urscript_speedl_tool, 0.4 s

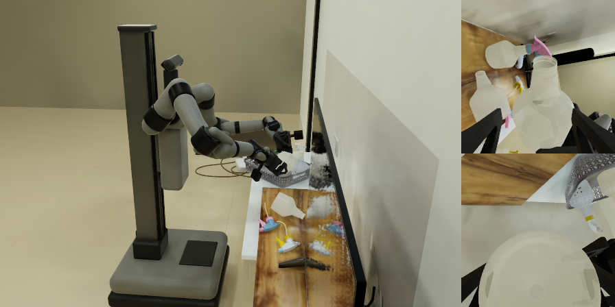R 215 688 1724, 56 57 60, -54 -30 79, 83. L 272 650 1821, 31 21 -93, -20 -94 -28, 64. Base. Camera 892, 0 34 94, 100 0 0

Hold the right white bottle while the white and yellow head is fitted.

speedl(in_tool([0.006, 0.002, 0.001, -0.01, 0.01, 0.02]), a=5) # right
rq_move(135) # right
speedl(in_tool([0.003, 0.001, -0.002, 0.00, 0.01, 0.00]), a=5) # left
rq_move(73) # left
set_base([0.000, 0.000, 0.000])
